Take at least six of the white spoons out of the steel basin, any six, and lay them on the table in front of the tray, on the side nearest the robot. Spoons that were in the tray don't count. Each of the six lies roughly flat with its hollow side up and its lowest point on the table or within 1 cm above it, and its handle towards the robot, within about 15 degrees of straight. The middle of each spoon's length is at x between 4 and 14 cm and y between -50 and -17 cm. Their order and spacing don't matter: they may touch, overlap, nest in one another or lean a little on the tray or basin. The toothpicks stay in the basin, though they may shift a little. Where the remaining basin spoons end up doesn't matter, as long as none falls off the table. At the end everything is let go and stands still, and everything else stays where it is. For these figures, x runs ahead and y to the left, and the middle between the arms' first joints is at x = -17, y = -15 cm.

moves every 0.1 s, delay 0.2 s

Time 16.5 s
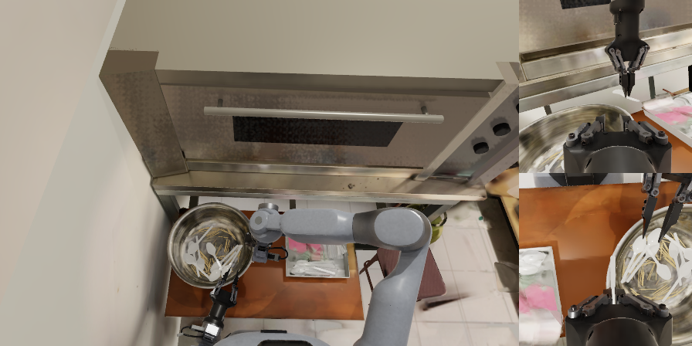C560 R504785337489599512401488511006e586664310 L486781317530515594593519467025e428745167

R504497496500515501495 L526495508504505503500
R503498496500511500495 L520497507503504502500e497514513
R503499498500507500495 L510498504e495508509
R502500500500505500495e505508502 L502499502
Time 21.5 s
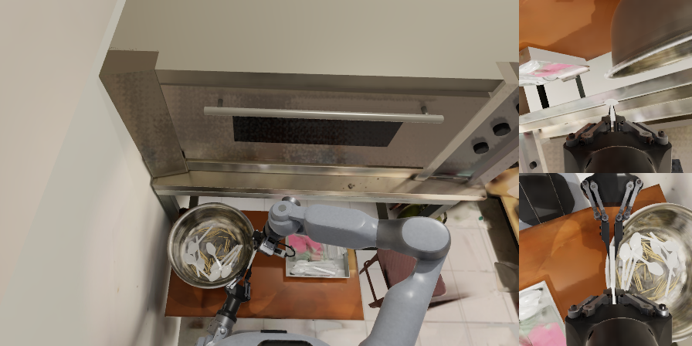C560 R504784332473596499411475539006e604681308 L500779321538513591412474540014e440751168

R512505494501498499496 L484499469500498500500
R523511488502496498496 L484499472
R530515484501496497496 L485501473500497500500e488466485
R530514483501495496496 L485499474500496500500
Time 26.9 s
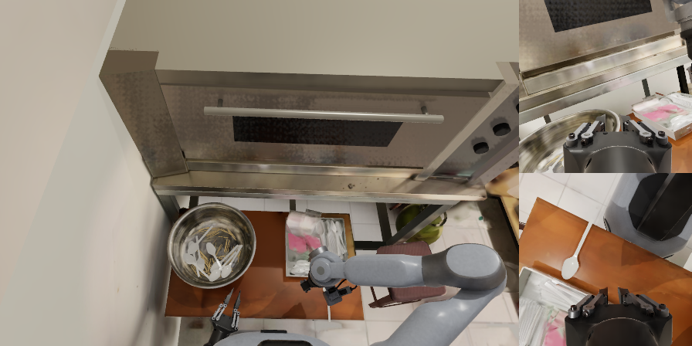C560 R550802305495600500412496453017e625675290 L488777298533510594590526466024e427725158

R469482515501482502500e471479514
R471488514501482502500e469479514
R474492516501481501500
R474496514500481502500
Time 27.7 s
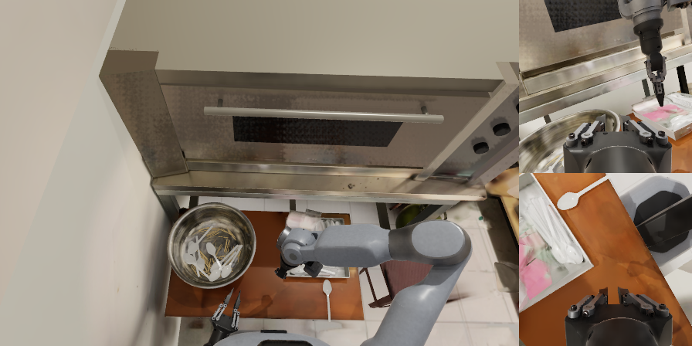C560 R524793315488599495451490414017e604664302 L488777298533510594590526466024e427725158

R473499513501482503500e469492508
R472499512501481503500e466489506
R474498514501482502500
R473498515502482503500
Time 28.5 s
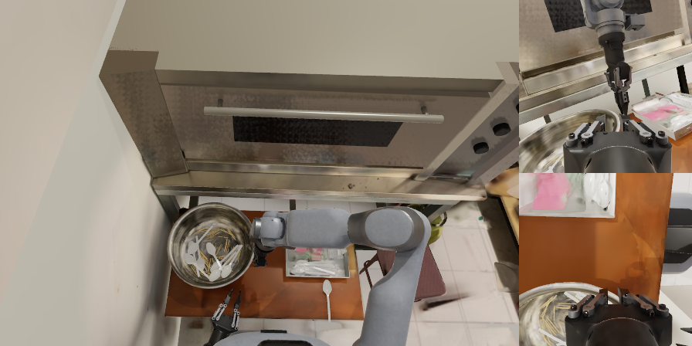C560 R502792324483598489505490401017e579658309 L488777298533510594590526466024e427725158

R474508511502482504500
R477514511502482504500e491526513
R480518509502482504500e496532515
R479522506501482505500
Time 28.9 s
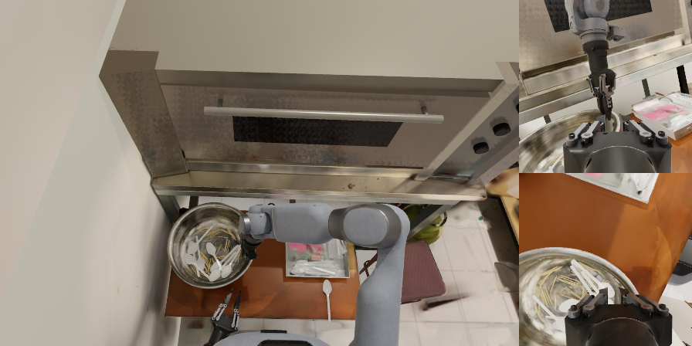C560 R492793328482598488530494405017e570659310 L488777298533510594590526466024e427725158

R481524506501482505500
R490515505501490502500e501526509
R493514505501492502500e507528509
R487514503501489504500
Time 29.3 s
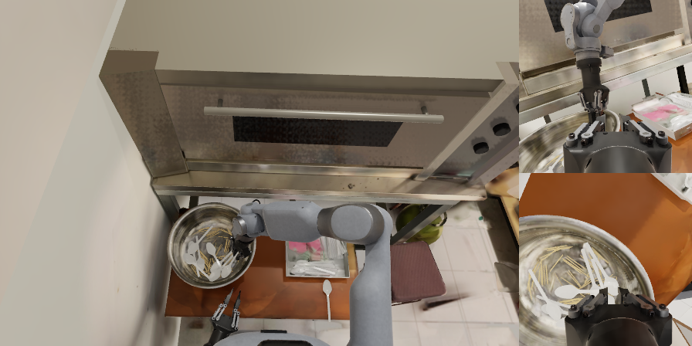C560 R484802331480597485556499417017e566671316 L488777298533510594590526466024e427725158

R489515503501489503500
R494509503501494502500e505522505
R496507504501496501500e510525505
R492507501499495502500
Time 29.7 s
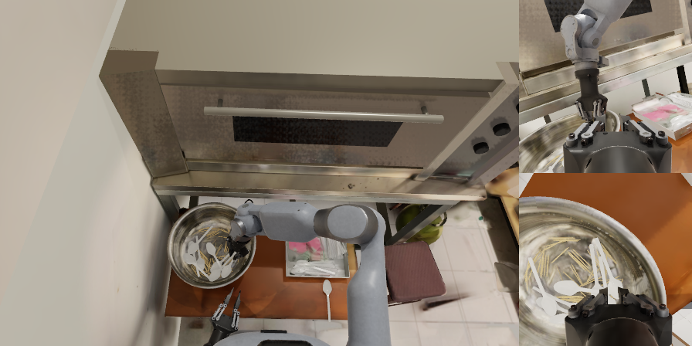C560 R481807332479596484567502426017e566679318 L488777298533510594590526466024e427725158

R491506501500494503500
R494505503501496502500e505518502
R496505502501497501500e507521502
R494505500500497502500
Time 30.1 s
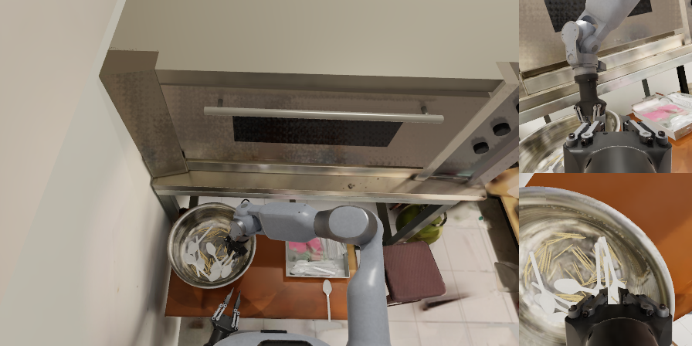C560 R479811333478596483573504432017e568687319 L488777298533510594590526466024e427725158

R494504502500497502500
R495504503500497501500
R497503502e505516501
Re507515501
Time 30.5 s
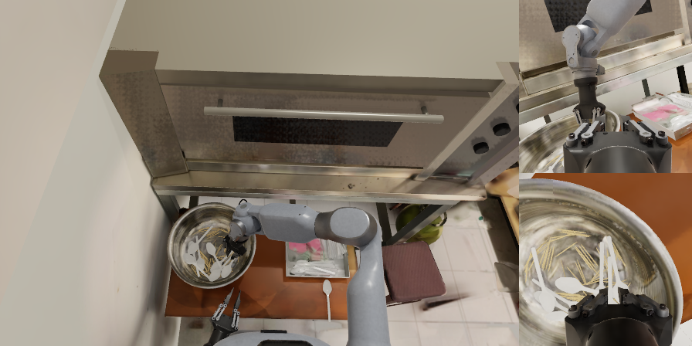C560 R477812333477596482576506435017e569692320 L488777298533510594590526466024e427725158

R498500499
R498498501
R499499501
hold
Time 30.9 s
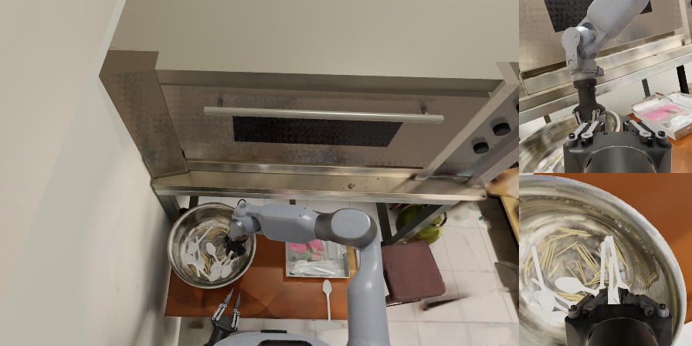C560 R477813334477596482577506436017e570696320 L488777298533510594590526466024e427725158

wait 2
R498509500
R496518499502500500500
R495522496
R496519495
R497514498
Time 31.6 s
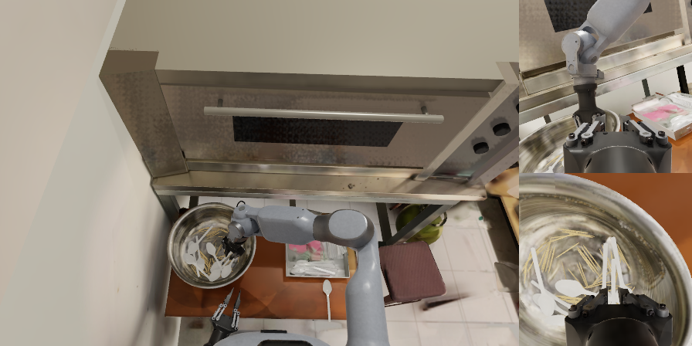C560 R476817334477596483577507436017e569699320 L488777298533510594590526466024e427725158

R498512499
R498508499
R499506498
R499503500500500500483
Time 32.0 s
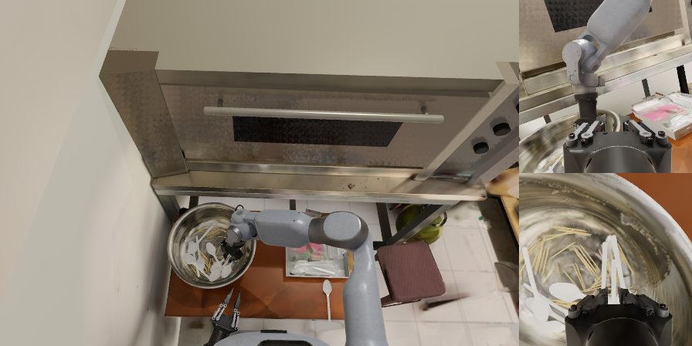C560 R474822333477596484577507436017e567702320 L488777298533510594590526466024e427725158

R500502500500500500483
R500501500500500500491
R500501499500500500495
R500491499500500500495
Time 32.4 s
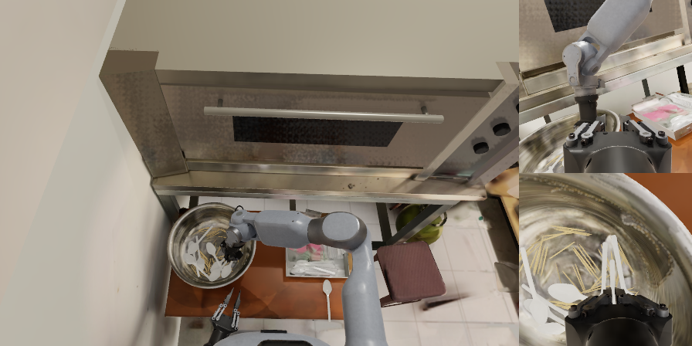C560 R474823333477596484576507436006e566702320 L488777298533510594590526466024e427725158

R500480499501501501495
R497467501502508502495
R495462501502514502495
R492464498501516502495
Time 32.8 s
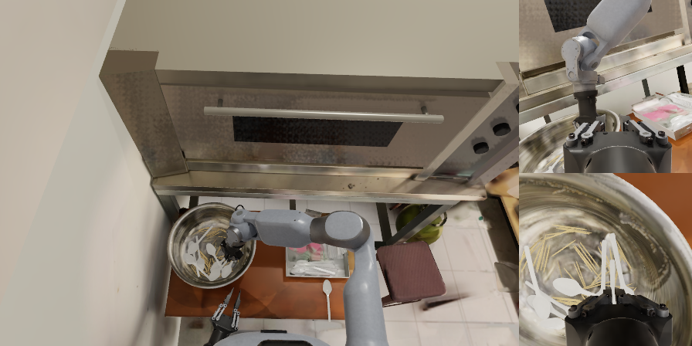C560 R474819333477596485574508434006e568700320 L488777298533510594590526466024e427725158

R492467498500517502495e516497499
R492469497500518502495e516500499
R491470497499518503495
R491470496499517503495
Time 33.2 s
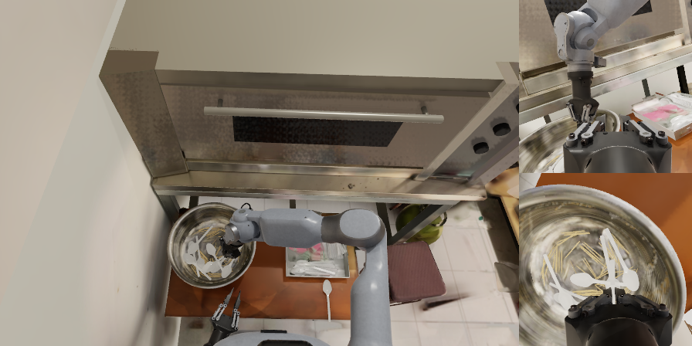C560 R473805334472596493555510417006e575696320 L488777298533510594590526466024e427725158

R492470499499518503495
R494482496499510502495e503490499
R498494497e499489500
hold
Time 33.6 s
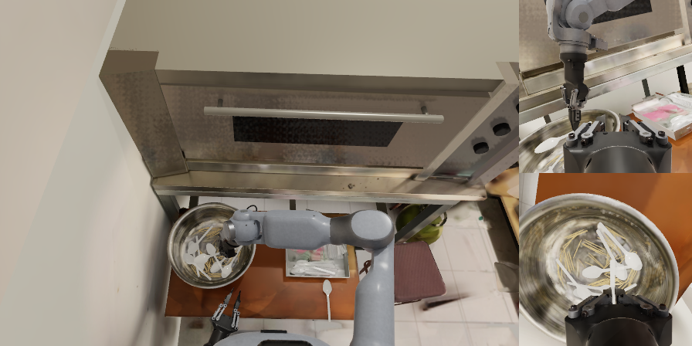C560 R470794333468595499533510406006e580696319 L488777298533510594590526466024e427725158

hold
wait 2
R504498501499508501495
R508497501498516501495
R513498502498519500495e502468496
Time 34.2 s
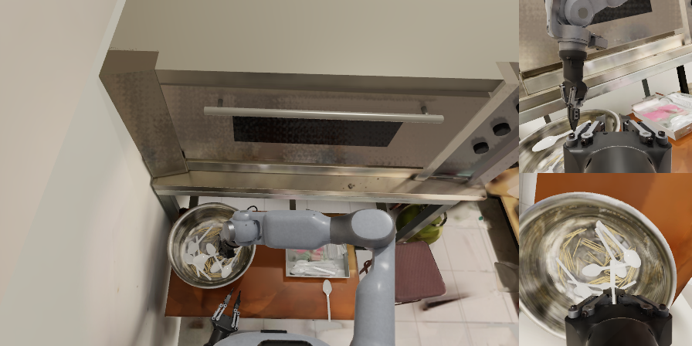C560 R470793333467595500529510405006e579692319 L488777298533510594590526466024e427725158

R513498503498518500495
R512498502497518501495
R512498501496519502495e509490496
R512497501496518501495e507488496
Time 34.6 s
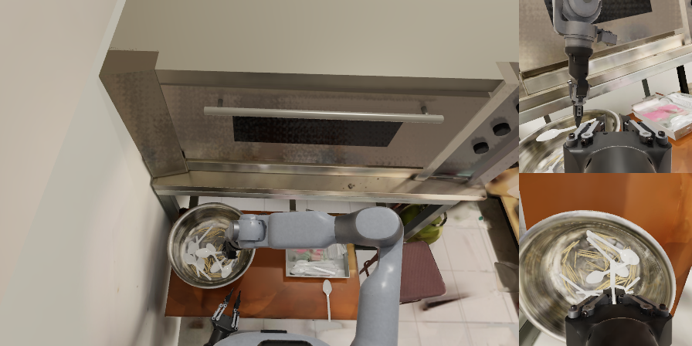C560 R474792334466594505502506400006e581684317 L488777298533510594590526466024e427725158

R512497502496518500495
R511497501496518501495
R510497499495518501495e501481495
R510497499495519501495e496474494
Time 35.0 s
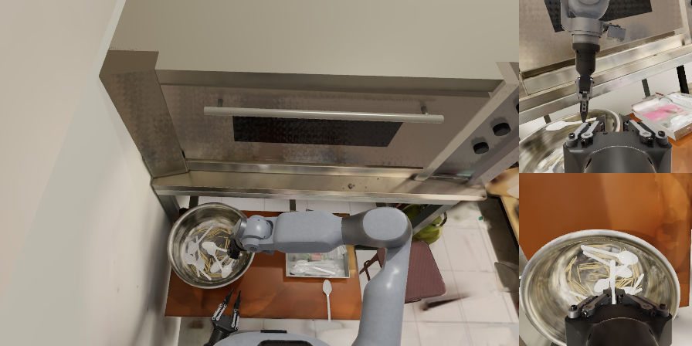C560 R479791335467594509474500403006e584681316 L488777298533510594590526466024e427725158

R513496505497518500495
R512498501495518500495
R511498501495519501495e503490496
R510496502496519501495e504490496
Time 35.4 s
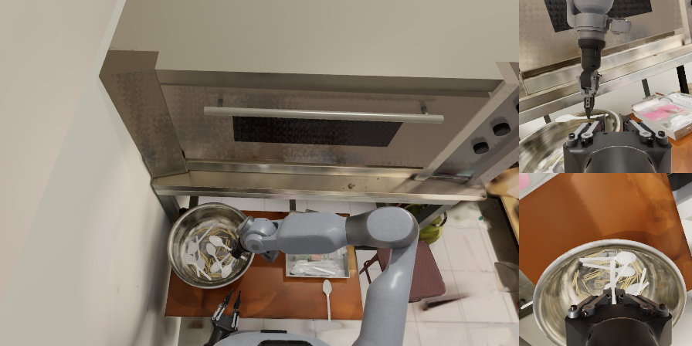C560 R482790334467594511452493413006e585676314 L488777298533510594590526466024e427725158

R512497502496518501495
R510497501496518502495
R510496501496518502495
R510496501496518502495
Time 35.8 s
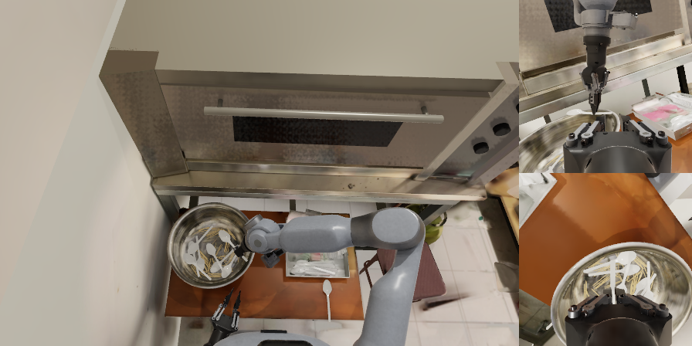C560 R487789334469594513430487430006e587673313 L488777298533510594590526466024e427725158

R510496501496519502495
R509496501496519503495
R509496501496518503495e515509498
R510497501496518503495e516510498
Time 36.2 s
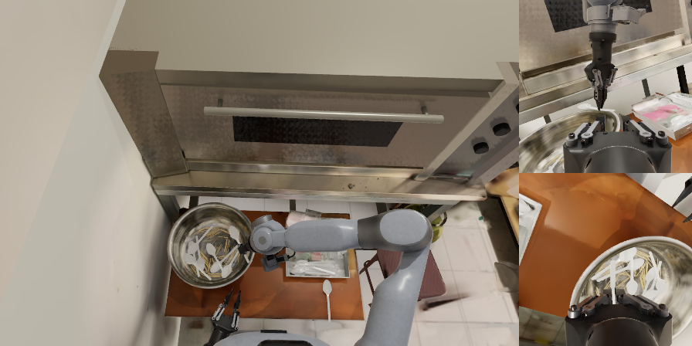C560 R492788335471594516412480457006e592673312 L488777298533510594590526466024e427725158

R509498499495518504495
R509497499496518503495 L505501512
R509497500496519503495 L511502523499501500500
R508497498496518504495 L514499529500502499500e500536516
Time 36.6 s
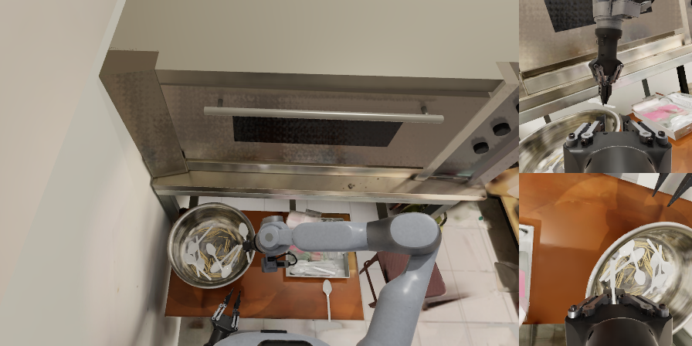C560 R496786335471594519405475480006e597676310 L488777298533510594590526466024e427725158

R510498499496518504495 L513497529e498536518
R510498499496518504495 L514498529501503500500
R510498500496519504495 L515500528
R508498498496518504495 L512499527500502500500
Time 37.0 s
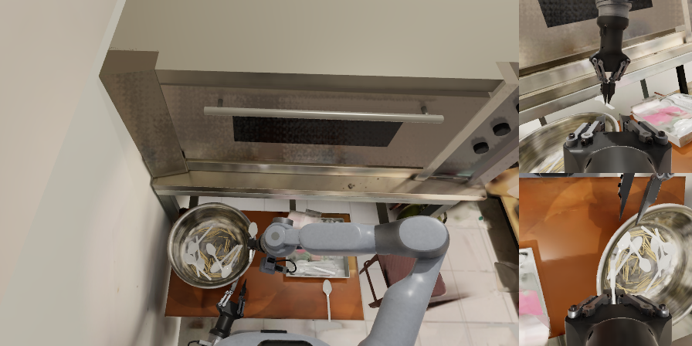C560 R501785335472593522406469512006e602678309 L493779309535511593589526464024e428739164

R506498496497515503495 L511500523
R504498496497511503495 L508499519
R500498492498505502495 L505500510e495512512
R497499490 L502499503e490504508
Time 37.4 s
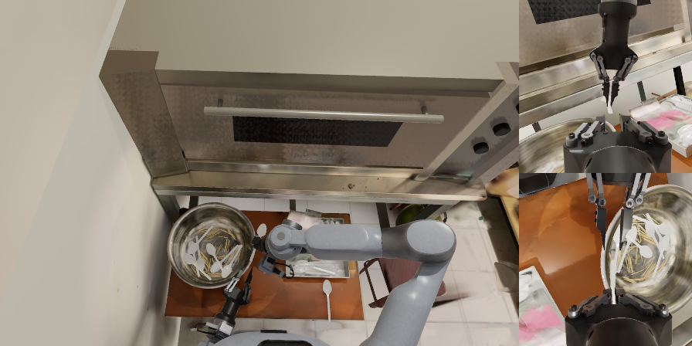C560 R504784335473593525413465535006e606680307 L498779319537512592588526461024e430750171

R495499488500501501495
R496499490
R496499492
R496499493
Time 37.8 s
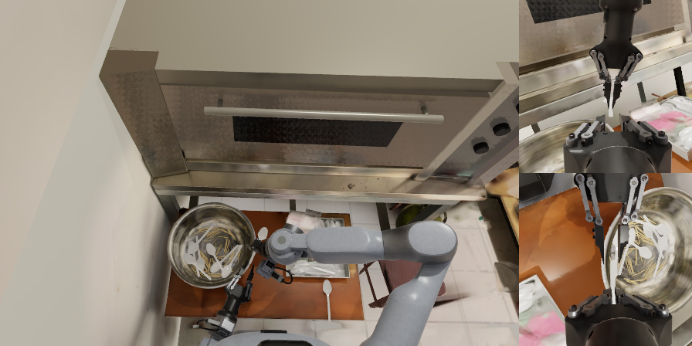C560 R504783331473593525415465539006e607681307 L499779321537511592588526461024e429753173

R496499494
R496499494499501500495
R497499494 Le494500503
R498500496 L500500500500501500476e494500503
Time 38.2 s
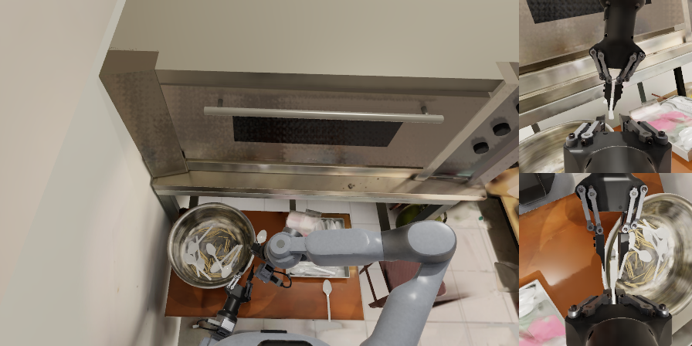C560 R503783329473593525415465540006e607681307 L499779321537511592588526461024e429753173

R499500498 L501500500500501500476
L500499501500500500486
L501499500500500500494
L501500500500501500494
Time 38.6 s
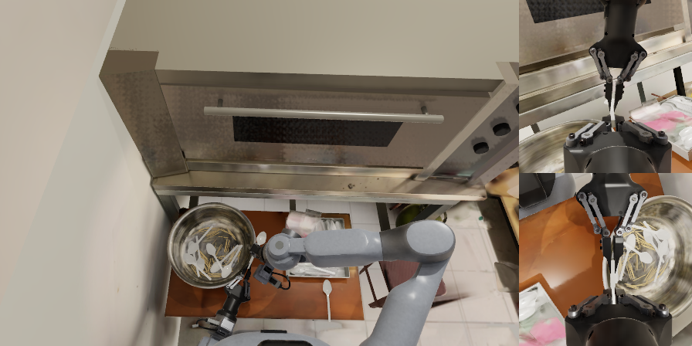C560 R502783328473593524415465541006e606680307 L499779321537512592588526461007e428753174

L501500500500501500494
hold
hold
hold
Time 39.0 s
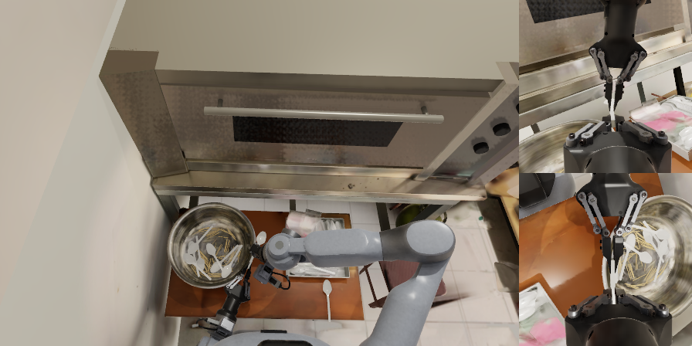C560 R502783328473593524416465541006e606681307 L499779321537512592588526461007e428753174

R499500500500500501522
R499500500500500501522
R500500501498499500517 L501500499492497479494
R503502502496498499505 L499500500484494458494
R503502505496499499500 L497500500481493452494
R503502505495499500500 L496501501481493453494
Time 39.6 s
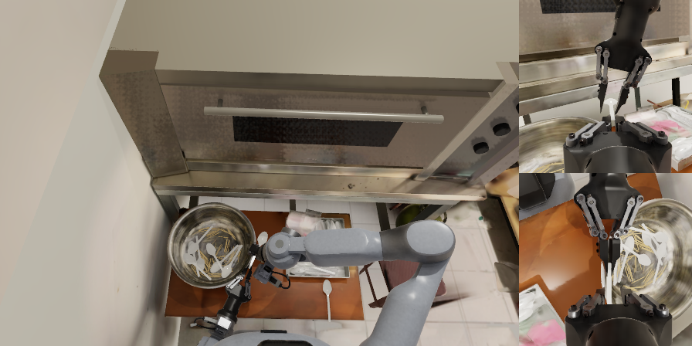C560 R502783327472593522415465540026e606681307 L500779321538511592592502461007e429753173

R503502504494498500500 L496501500481493454494e505499497
R503502505495498499500 L496502500481493453494e500499499
R502501505495499499500 L499502499481494453494
R502501503495499499500 L499503500481494453494
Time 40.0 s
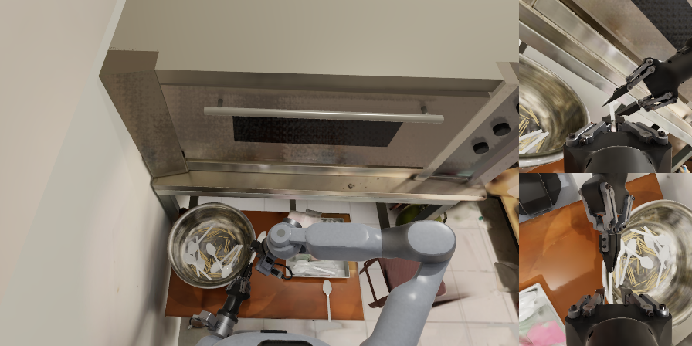C560 R502783329472595515414468540027e607682307 L499779321538512592570431480007e435753170

R503502504495498500500 L497503500481493453494e505499498
R502502504494498500500 L497503500481493453494e498499500
R503502505494499499500 L500505498480494453494
R502501505495498499500 L500503499481494453494
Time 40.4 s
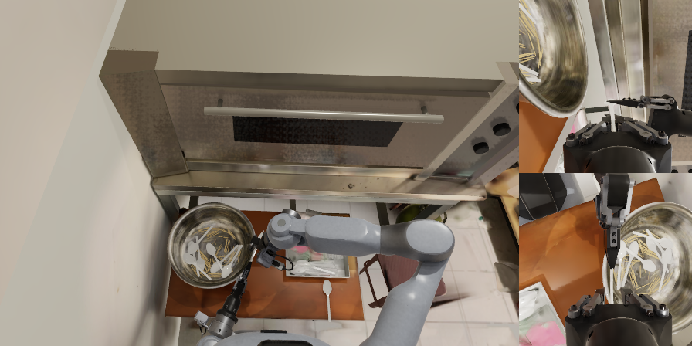C560 R503784330472596508413471539027e606682308 L499779321538511592506401510007e439753169

R502502504495498500500 L498503499481494453494e502499499
R502502504495499500500 L498504500481494453494e493500501
R502501502497499500491 L501504499481495454494
R501500501499500500491 L501502499481495453494
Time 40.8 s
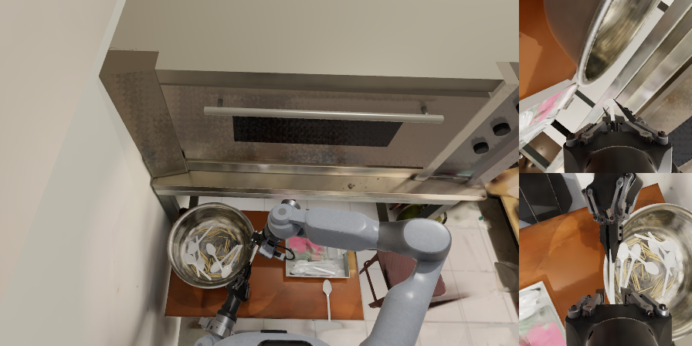C560 R503784331472596500412474539027e605683308 L499779321538512592439428534007e442752168

R502500500499500499490 L499502499489496473494e498499500
R502500500499500499495 L498502499498499494494e487500503
R501501500500500500483 L502502498
R501501499500500500485
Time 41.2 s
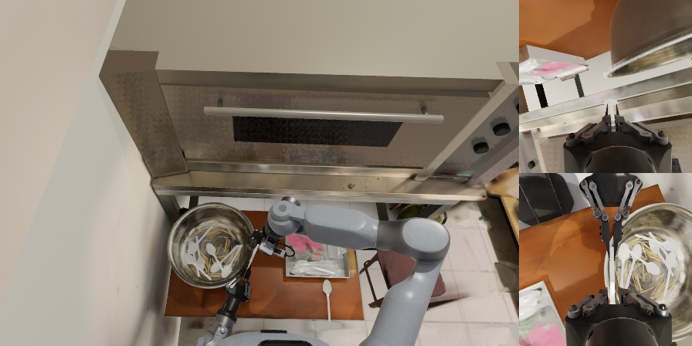C560 R503784332472596499411475539017e605684309 L499779321538512592412474540007e443753168

R500500500500500500492 L501503499
R499500500500500500495 L501503499e495500502
R499500500500500500495 L501503499e495500502
R500500500500500500495 L501502499
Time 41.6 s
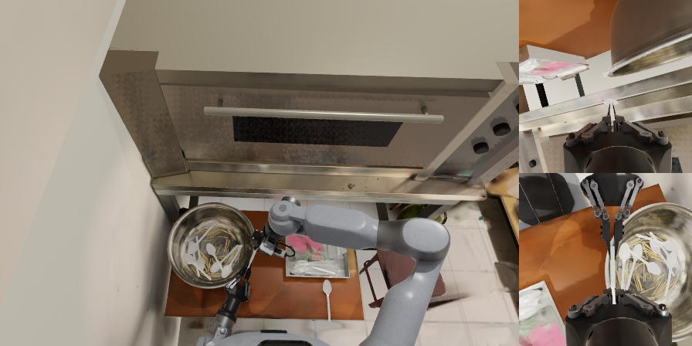C560 R504785332472596499411475539006e605684309 L499779321538512592412474540007e441753168

L501502499
L501502499
hold
L501501499499500500519
L500501499499500500519
L495498486500500500515
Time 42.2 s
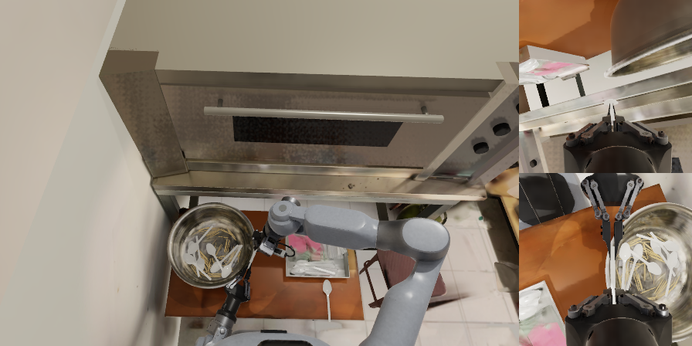C560 R504785332473596498411475539006e605684309 L499779321539512591412474540008e440752168

L487494474
R512507494501498499495 L484496471500498500500
R523513487502496497495 L484496474500497500500
R529516483502495496495 L485496475501496500500e489467485
